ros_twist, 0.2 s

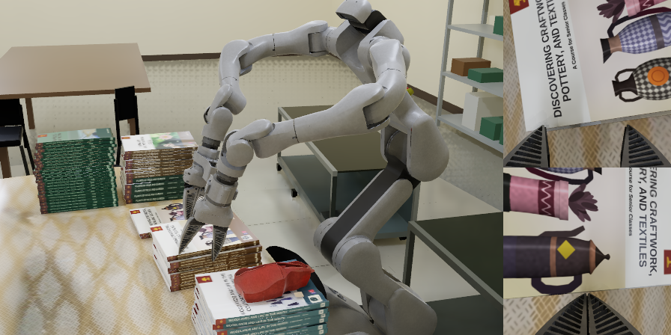R 580 17 96, 34 10 -93, 94 4 35, 0. L 617 260 111, 29 -21 -93, -94 15 -32, 85. Camera 977 1686 893, -32 -88 -34, -94 34 0

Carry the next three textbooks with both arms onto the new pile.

right_twist: {linear: {x: 0.007, y: 0.024, z: -0.002}, angular: {x: 0.00, y: 0.00, z: 0.00}}
right_gripper: {position: 0.000}
left_twist: {linear: {x: 0.004, y: -0.006, z: -0.003}, angular: {x: 0.00, y: 0.00, z: 0.00}}
left_gripper: {position: 0.085}
